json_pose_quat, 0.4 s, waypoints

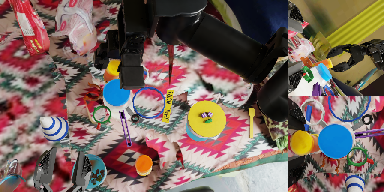R 507 9 195, 10 23 -97, 11 96 24, 51. L 301 172 195, 92 -37 12, -23 -76 -60, 61. Camera 158 6 865, 34 -8 -94, -23 -97 0
{"right": {"position": [0.507, 0.009, 0.195], "rotation": [0.044, 0.061, 0.990, 0.121], "gripper": 0.051}, "left": {"position": [0.301, 0.172, 0.195], "rotation": [0.103, -0.576, 0.327, -0.742], "gripper": 0.061}}

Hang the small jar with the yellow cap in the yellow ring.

{"right": {"position": [0.511, 0.016, 0.195], "rotation": [0.026, 0.062, 0.995, 0.068], "gripper": 0.009}, "left": {"rotation": [0.103, -0.577, 0.328, -0.741], "gripper": 0.062}}
